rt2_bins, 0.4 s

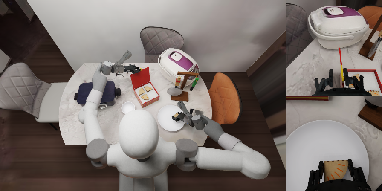R 333 -266 56, 49 35 -79, 57 -82 -2, 53. L 642 40 258, 37 -80 -47, -87 -47 13, 23. Camera -95 -10 1202, 47 1 -88, 0 -100 -1

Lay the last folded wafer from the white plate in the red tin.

0 181 187 155 129 128 127 79 128 128 128 128 128 128 174
